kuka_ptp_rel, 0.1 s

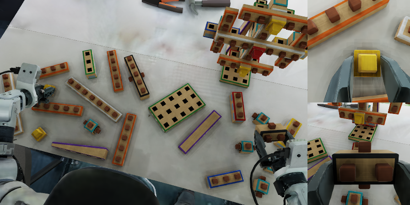R joints 26 -106 22 -14 96 -42 11, 295 -279 143, 90 29 -31, 30 -95 0, 63. L joints -23 61 7 22 -34 52 -27, 319 378 23, 65 0 -76, 0 -100 1, 31. Camera 90 -33 687, 37 9 -92, 24 -97 0

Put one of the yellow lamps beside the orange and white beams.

R: GRIP(22.6)
L: PTP_REL {A1 -0.13, A2 -0.10, A3 -0.07, A4 0.16, A5 0.09, A6 -0.11, A7 -0.08}
L: GRIP(0.0)
